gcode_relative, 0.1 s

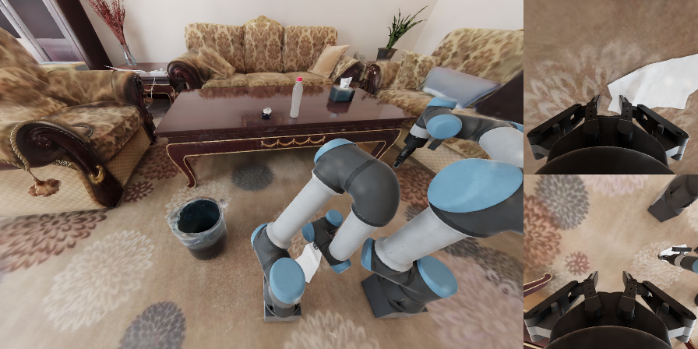R 460 -360 472, 0 -1 -100, -58 82 -1, 51. L 255 -8 29, 0 1 -100, -56 83 1, 39. Camera -164 346 972, 74 -3 -68, -3 -100 1

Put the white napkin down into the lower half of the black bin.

T1 G91 G1 X0.0 Y0.0 Z0.0 A0.0 B0.0 C0.0 S50.8
T2 G91 G1 X0.0 Y-0.3 Z0.2 A0.0 B0.0 C0.0 S0.3
